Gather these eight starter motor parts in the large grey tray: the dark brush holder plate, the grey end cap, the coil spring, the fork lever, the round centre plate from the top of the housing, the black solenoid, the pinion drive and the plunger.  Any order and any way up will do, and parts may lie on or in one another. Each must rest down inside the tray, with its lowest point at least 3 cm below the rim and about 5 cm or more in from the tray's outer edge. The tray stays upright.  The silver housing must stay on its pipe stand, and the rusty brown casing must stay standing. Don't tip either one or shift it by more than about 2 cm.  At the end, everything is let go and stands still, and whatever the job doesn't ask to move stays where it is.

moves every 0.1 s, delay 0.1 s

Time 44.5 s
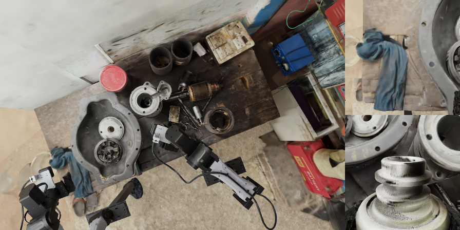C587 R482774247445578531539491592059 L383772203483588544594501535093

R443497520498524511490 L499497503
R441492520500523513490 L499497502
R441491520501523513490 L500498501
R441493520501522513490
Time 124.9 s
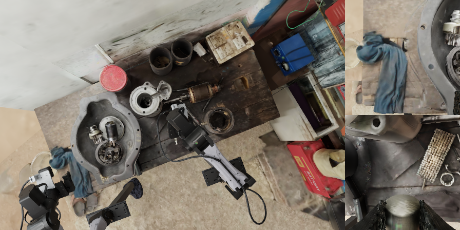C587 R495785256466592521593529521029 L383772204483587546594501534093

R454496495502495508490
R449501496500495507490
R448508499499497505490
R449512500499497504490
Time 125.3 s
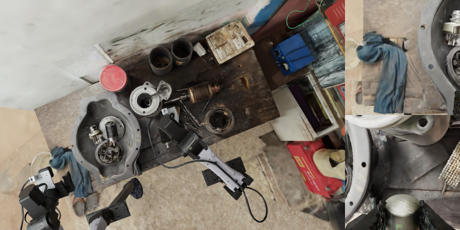C587 R482782252458589520589535529029 L383772204483587546594501534093

R449511499499497505490
R449508499500497506490
R448506499500497506490
R446505499500497506490
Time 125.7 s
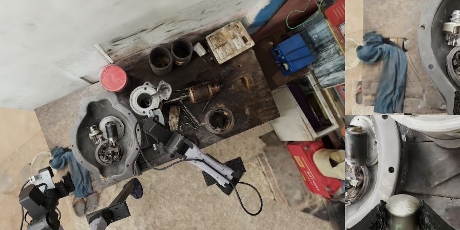C587 R466784249453587517585539534029 L383772204483587546594501534093

R446504498500497506490
R447504498500497506490
R448506497501496506490
R447508497501496506490
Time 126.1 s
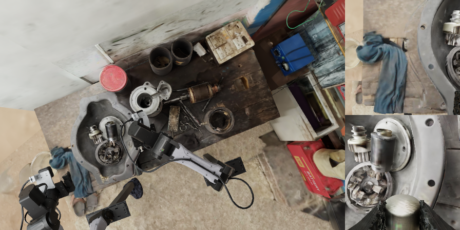C587 R452784247448584515581544538029 L383772204483587546594501534093

R448510497501496506490
R448516497502496506490
R449521497503495506490
R450525497504495505490
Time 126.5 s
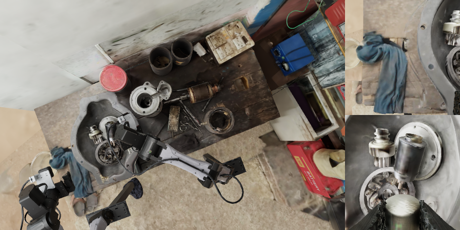C587 R438788244444582513577546544029 L383772204483587546594501534093

R448525498505495506490
R447523500506495507490
R448521501507496507490
R447521502508496507490
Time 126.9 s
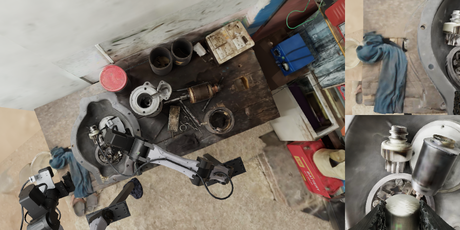C587 R427794241441580511573548548029 L383772204483587546594501534093

R447521502509495506490
R448523502509495506490
R456531504509495504490
R464539506508496503490
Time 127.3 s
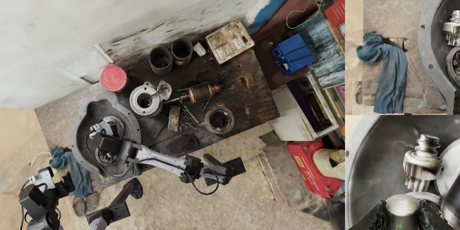C587 R412801238436576510567549555029 L383772204483587546594501534093

R475539508506497501490
R481537510505498501490
R487527509505499501490
R490523508504500501490
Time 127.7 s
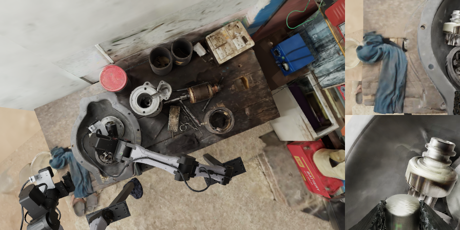C587 R409807239436576510566549558029 L383772204483587546594501534093

R492521507503500500516
R493519507503500500516
R494518507503500500514
R497522506503501497500
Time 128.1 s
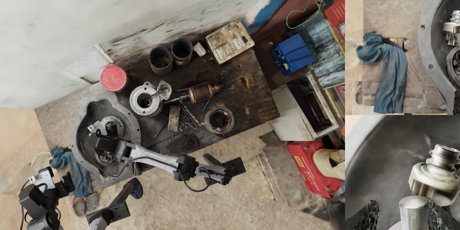C587 R407806239433573511564550558044 L383772204483587546594501534093

R500525505502501496500
R501526505502501495500
R512510503503500494500
R523494501504500493500
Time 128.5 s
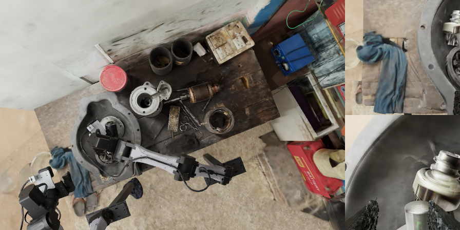C587 R407805239432572511563551559044 L383772204483587546594501534093

R536488502505500491500
R547483504507501490500
R551483507508501489500
R553492508509501488500
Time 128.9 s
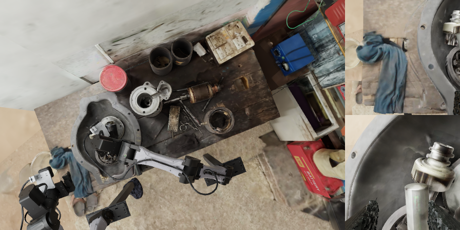C587 R415796237433573512563548561044 L383772204483587546594501534093

R555503512509501486500
R558512515509502484500
R558513517509503483500
R559512517509503483500
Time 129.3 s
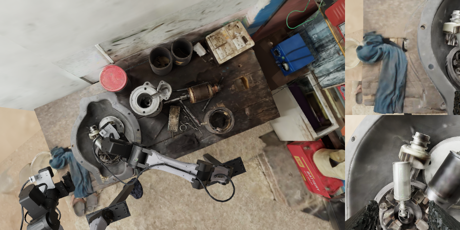C587 R428791238438576516565540564044 L383772204483587546594501534093

R559511515508502483500
R561513514508502482500
R562516514507502482500
R562519513507502481500
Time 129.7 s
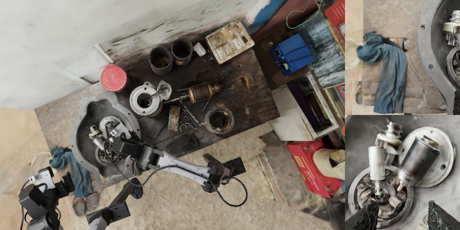C587 R444788240445580522569529566044 L383772204483587546594501534093

R563524513507501480493
R562526513506501479493
R563529512506501479500
R561534512506501479492
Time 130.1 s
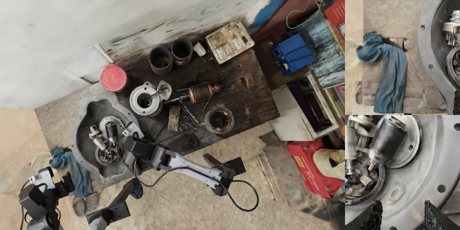C587 R457789242452584525571520567037 L383772204483587546594501534093

R560538511505501479492
R558539511505501479500
R557541511505501479493
R557541510504501479493
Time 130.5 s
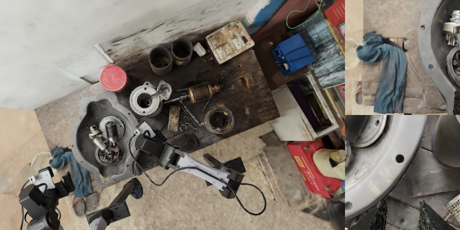C587 R470796243463589528573509567026 L383772204483587546594501534093

R556540510504500479500
R556538510504500479493
R557538510504500479493
R558537509504500479500
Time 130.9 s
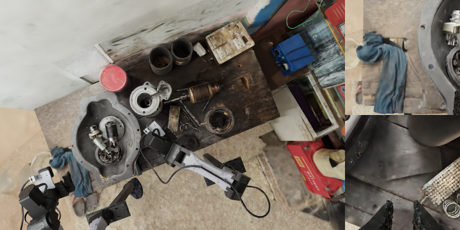C587 R485806245476592530574497568016 L383772204483587546594501534093

R558536509503500479500
R557535509503500479500
R557535509503500479500
R556537508503499479500
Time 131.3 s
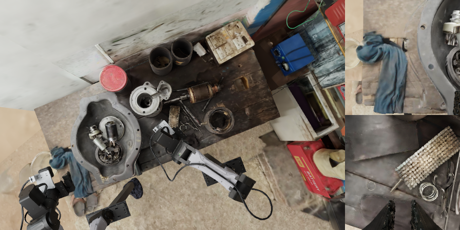C587 R496813246487594531573488567016 L383772204483587546594501534093

R554538508502499479500
R551538508502499480500
R541529507502499484500
R535528506502499486500
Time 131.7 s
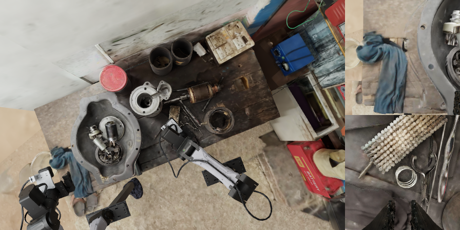C587 R508822248499595532570478568016 L383772204483587546594501534093

R530527505502499488500
R530529504501500488500
R529528503501500488500
R525522502501500489500
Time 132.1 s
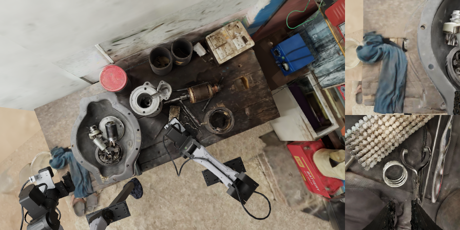C587 R511827249501594533569475568016 L383772204483587546594501534093

R524521502500500490500
R523521501500500490500
R525523500499501489500
R525524499499501489500
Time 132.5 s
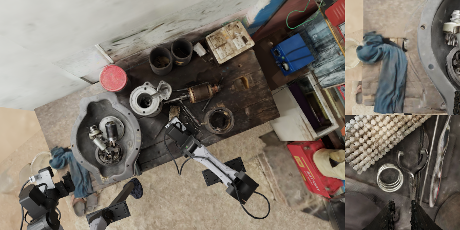C587 R511829251501594534569475568016 L383772204483587546594501534093

R525524499499501489500
R525525499498501488500
R525523498498501488500
R524522497498501488500
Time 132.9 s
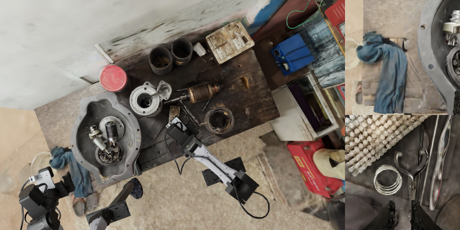C587 R511830251500594535570474567016 L383772204483587546594501534093

R525522496497501488500
R525521495497501488500
R524521495497501488500
R524521495497500488500
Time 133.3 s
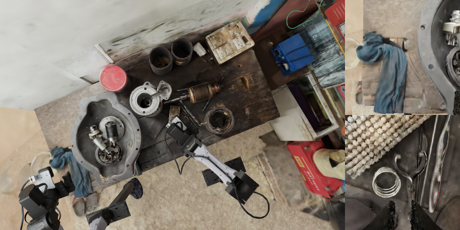C587 R511831252500593536570474567016 L383772204483587546594501534093

R524520495497500488500
R524520495496501488500
R525520495496501488500
R525520494496501488500
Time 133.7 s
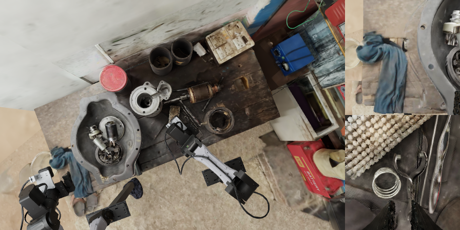C587 R512831252500593536570474567016 L383772204483587546594501534093

R524520494496501488500
R523520494496501488500
R523520494496501488500
R524520494496501488500
R524520494496501488500
R523520494496501488500
R524520494496501488500
R524520494496501488500
R523520494496501488500
R523520494496501488500
R523520494496501488500
R524520494496501488500
R524520494496501488500
R521517494497501489500
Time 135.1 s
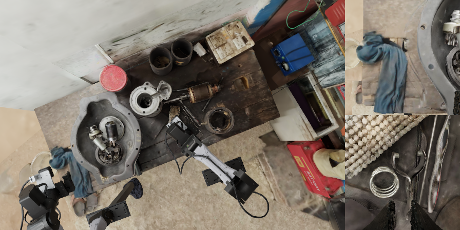C587 R513832252502594535569473567016 L383772204483587546594501534093

R519514495498500490500
R518513495498500490500
R518514494497500491500
R517514494497500491500
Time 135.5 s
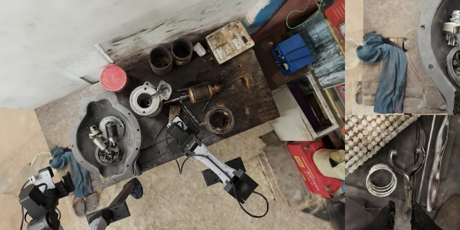C587 R513832252503593536569472567016 L383772204483587546594501534093

R517514494497500491500
R518511494498498493504
R519508494499495495500
R519510495499495496500
R515510497500495498500
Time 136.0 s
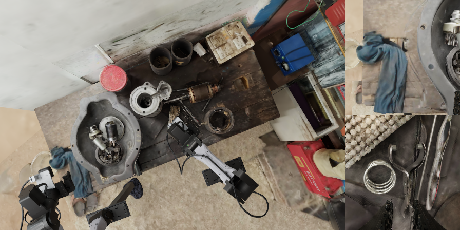C587 R516834251503593536566471569020 L383772204483587546594501534093

R510509497500496499500
R508509496499497498500
R507506496
R508505496
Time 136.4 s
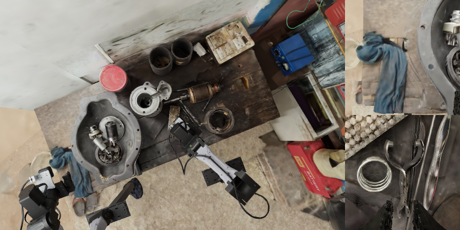C587 R516835252502593537565471570020 L383772204483587546594501534093

R509505495
R509506495
R509506494
R509506494
R509506494
R509506494
R509506494
R509506494
R509506494
R508505495
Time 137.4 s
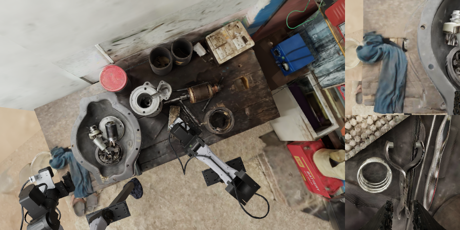C587 R517835251502593536564471571020 L383772204483587546594501534093

R506503497
R504501498
R503500499
R503501498
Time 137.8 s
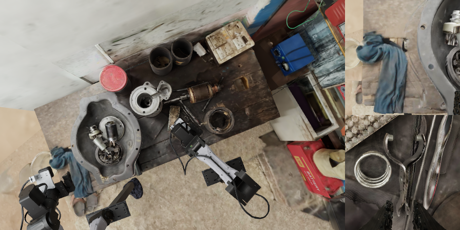C587 R518836251503593536564471571020 L383772204483587546594501534093

R502501498
R502501498
R502501498
R502501498
R502501498
R502501498
R502501498
R502501498
R502508501499503499500
R503515504499506499500
R504522504498506499500
R504527505498505499500
R502525506499503499500
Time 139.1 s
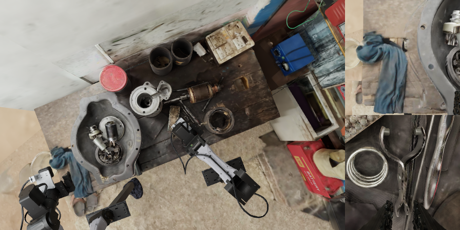C587 R520841251506594534566471569020 L383772204483587546594501534093

R499521507
R496514507
R496510506
R496507504500501501480
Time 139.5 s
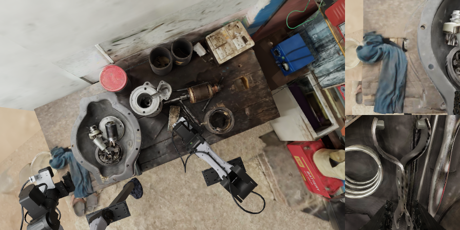C587 R520843252506594534567471569020 L383772204483587546594501534093

R497507503499501500480
R498507502499501500495
R498507502
R498507502
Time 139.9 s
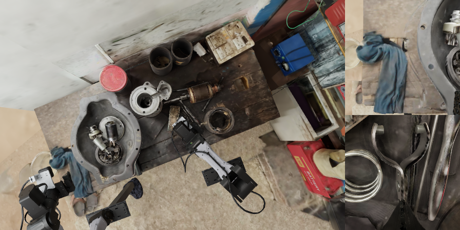C587 R520843252505594534567471568000 L383772204483587546594501534093

R498507502
R497496504
R496484505501501500500
R492460506502500501500
R487439506503500503500
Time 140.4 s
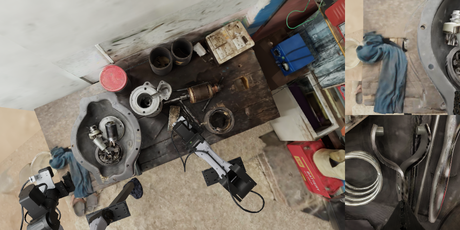C587 R520842253506594533567471569000 L383772204483587546594501534093

R475431498505499505500
R467434487505499506500
R461445476503498505500
R460451474503500505500
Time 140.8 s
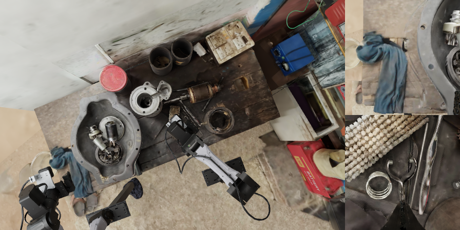C587 R507823252496592538566474570000 L383772204483587546594501534093

R460451478504502505500
R459452481505503505500
R458455483505503504500
R458458483505503504500
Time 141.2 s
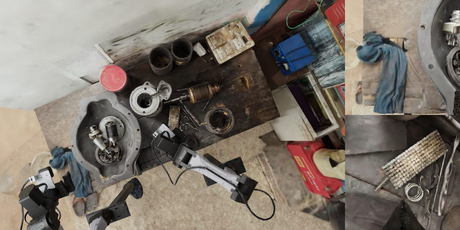C587 R491808244487590541566477572000 L383772204483587546594501534093

R457458483506503504500
R456458484506503504500
R454459485506502504500
R454461486506502504500
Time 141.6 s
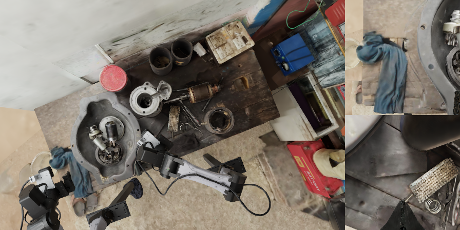C587 R472794238478587544566480572000 L383772204483587546594501534093

R465470489506503502500
R477479492505503501500
R489486495504503499500
R492488497504503499500
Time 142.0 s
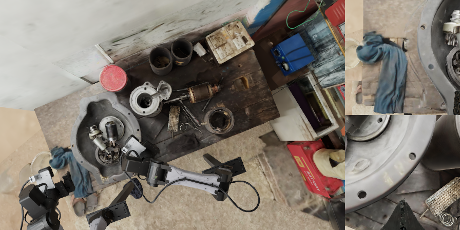C587 R463788235475585546567481572000 L383772204483587546594501534093

R492489497504502500500
R492490497504502500500
R492491497504502500500
R491491498504502500500
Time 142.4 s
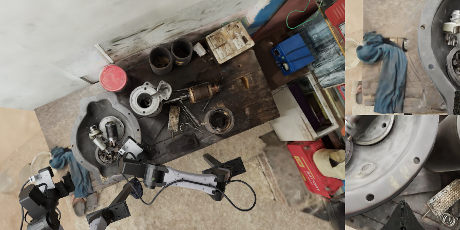C587 R460786234475585547567481571000 L383772204483587546594501534093

R492491497504501500500
R493492497504501500500
R495493498504501500500
R497494499503502500500
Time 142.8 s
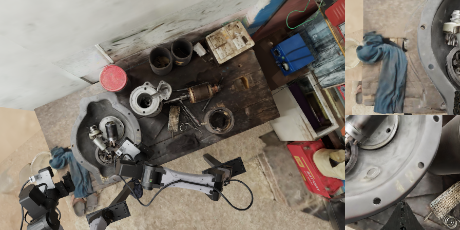C587 R458785233474584547567481572000 L383772204483587546594501534093

R498495500503502499500
R498495500503502499500
R498495500503501499500
R499496500503501500500
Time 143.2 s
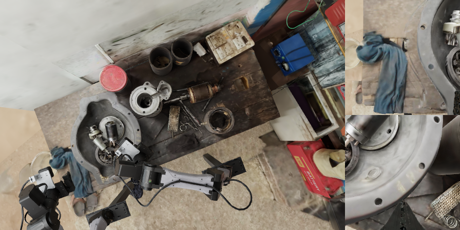C587 R458785233474585547567481571000 L383772204483587546594501534093

R498496500504501500500
R498496500504501500500
R498495500504501500500
R498495500503501500500
R498496500503501500500
R498496500503501500500
R498496500503501500500
R498496500503501500500
R498496500503501500500
R498496500503501500500
R499497500
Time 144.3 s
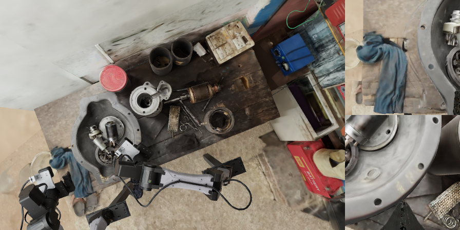C587 R457784233474584549568479571000 L383772204483587546594501534093

hold
hold
hold
hold
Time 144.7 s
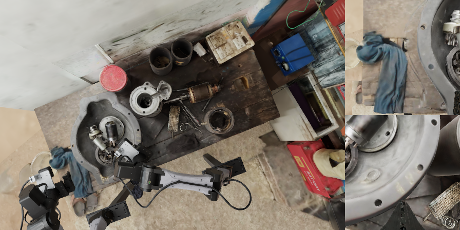C587 R458784233475583549568479570000 L383772204483587546594501534093

hold
hold
hold
R512509503499501498500
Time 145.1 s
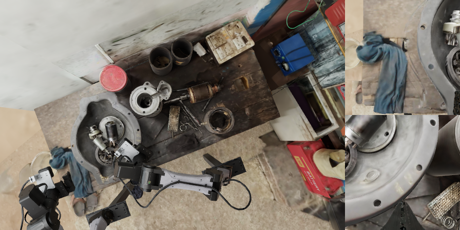C587 R458784233475583550568478570000 L383772204483587546594501534093

R524517506497502497500
R534525508496502496500
R538518510496503499500
R537510512496503503500
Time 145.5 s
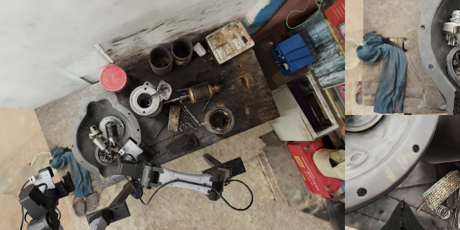C587 R468795235487587548568472568000 L383772204483587546594501534093

R534508511495502504500
R533514509495501503500
R533518509494500502500
R532521508494500501500
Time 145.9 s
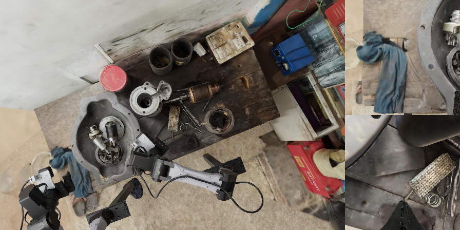C587 R480801239492589545570472566000 L383772204483587546594501534093

R533519507494500501514
R533518507494500501508
R535518506494499501505
R536518506495499501504
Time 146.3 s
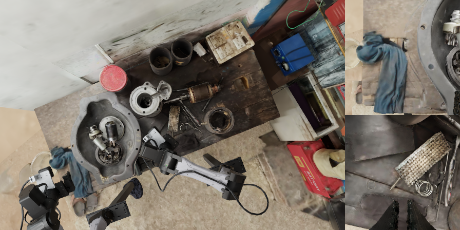C587 R492809242499591541571472565009 L383772204483587546594501534093

R536518505495499500506
R535518505495499500500
R535520505494499500505
R536522505494500500505
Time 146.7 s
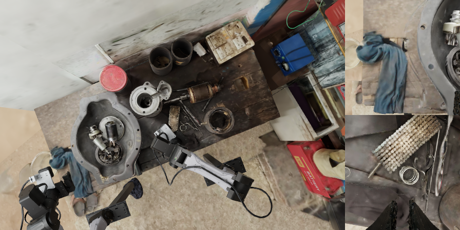C587 R503815245504593537571471564015 L383772204483587546594501534093

R535523505495499500500
R529526505495499501500
R523527505496498502500
R516525505497498503500
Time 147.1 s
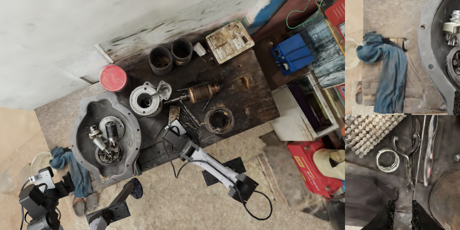C587 R514823248511594532572470563018 L383772204483587546594501534093

R512521504498497503500
R506514503498497504500
R504513502498497504500
R502514501498498504500
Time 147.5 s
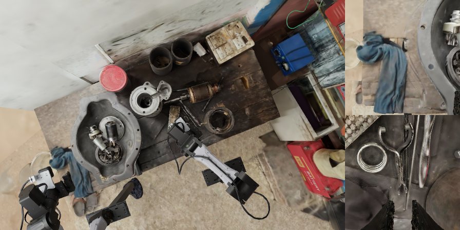C587 R518828250511594532572470563018 L383772204483587546594501534093

R503516499498498503500
R503516498497498503500
R504516498497498503500
R504517499497499502500
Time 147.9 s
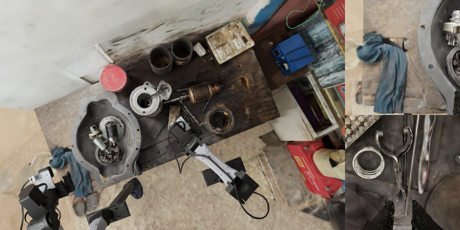C587 R518831251510594533572470563018 L383772204483587546594501534093

R504518498496499502500
R503516498496499502500
R503513496497498502500
R502511495497498502500
